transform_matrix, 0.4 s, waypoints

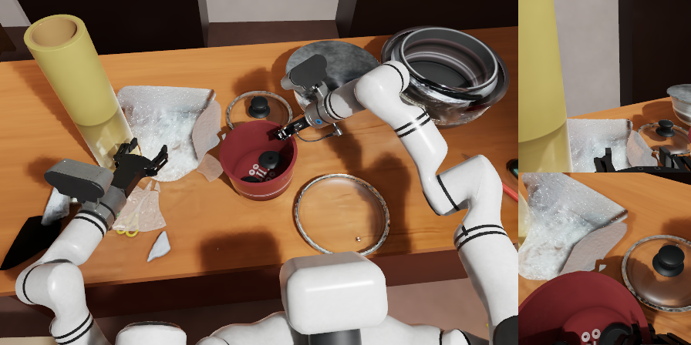R 518 32 115, 35 46 -81, 70 -71 -10, 11. L 432 317 183, 93 -27 -25, -29 -96 -4, 62. Camera -60 102 816, 55 -2 -83, -4 -100 0
right matrix: 0.621 0.701 0.352 0.518 0.535 -0.707 0.463 0.032 0.573 -0.099 -0.814 0.115; gripper: 0.011
left matrix: 0.225 -0.285 0.932 0.432 -0.112 -0.957 -0.266 0.317 0.968 -0.044 -0.247 0.183; gripper: 0.062

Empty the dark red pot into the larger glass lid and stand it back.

right matrix: 0.612 0.696 0.376 0.520 0.513 -0.711 0.481 0.032 0.602 -0.101 -0.792 0.164; gripper: 0.000
